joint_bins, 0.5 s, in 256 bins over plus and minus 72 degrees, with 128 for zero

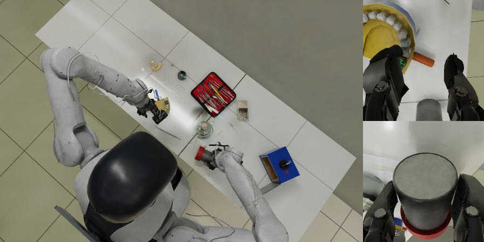R joints 20 -38 -40 -115 150 35 -41, 312 -174 64, -6 20 -98, -97 -26 1, 64. L joints -45 -48 70 -122 27 -20 -21, 295 217 90, 0 -20 -98, -99 12 -2, 43. Camera 172 -92 1348, 15 12 -98, 64 -77 0

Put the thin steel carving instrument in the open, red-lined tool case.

128 128 128 128 128 128 128 50 157 97 92 134 80 175 99 85
